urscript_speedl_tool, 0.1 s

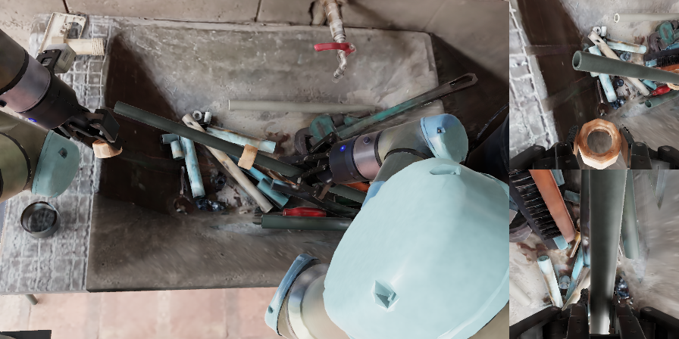R 187 829 350, -50 85 16, -30 0 -96, 23. L -162 769 364, 48 87 -4, 85 -48 -20, 46. Camera 989, 11 91 39, 99 -12 0

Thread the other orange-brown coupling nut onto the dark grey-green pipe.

speedl(in_tool([0.000, 0.000, 0.000, 0.00, 0.00, 0.00]), a=5) # right
rq_move(255) # right
speedl(in_tool([0.081, -0.040, -0.076, -0.17, -0.16, -1.43]), a=5) # left
rq_move(237) # left
